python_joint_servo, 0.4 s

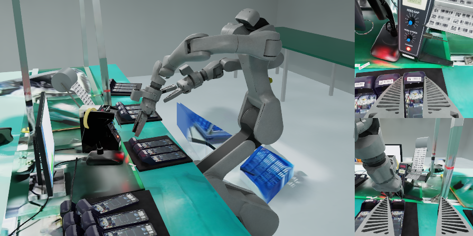R joints -144 3 8 -166 4 -23 8, 355 -244 219, 93 4 -36, 4 -100 0, 119. L joints -26 -4 119 -86 -164 -7 62, 520 -140 86, 42 -1 -91, -4 -100 0, 49. Camera 960 1691 841, -32 -88 -34, -94 34 0
right.servo_j([-2.515, 0.059, 0.132, -2.904, 0.062, -0.404, 0.136])
right.gripper.move(0.119)
left.servo_j([-0.450, -0.069, 2.072, -1.509, -2.862, -0.119, 1.079])
left.gripper.move(0.049)

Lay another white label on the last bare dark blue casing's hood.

left.servo_j([-0.617, 0.034, 2.069, -1.824, -2.953, -0.269, 1.107])
left.gripper.move(0.076)
